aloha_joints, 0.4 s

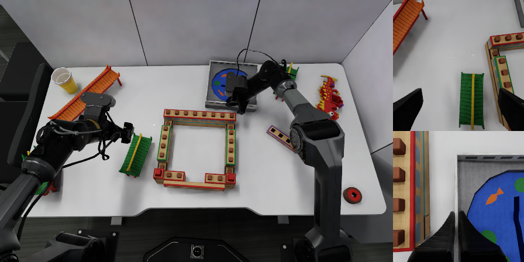R joints 13 140 -113 31 61 -87, 487 -105 54, 6 50 -87, 99 -10 1, 3. L joints -11 73 -50 0 38 0, 317 247 199, 49 -9 -87, -18 -98 0, 98. Camera 2 -5 852, 42 2 -91, 1 -100 -2
[-0.198, 1.282, -0.866, -0.003, 0.671, 0.005, 0.98, 0.228, 2.446, -1.972, 0.542, 1.071, -1.515, 0.03]

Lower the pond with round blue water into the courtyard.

[-0.193, 1.273, -0.870, 0.002, 0.658, -0.001, 0.98, 0.243, 2.370, -1.987, 0.525, 1.119, -1.457, 0.00]
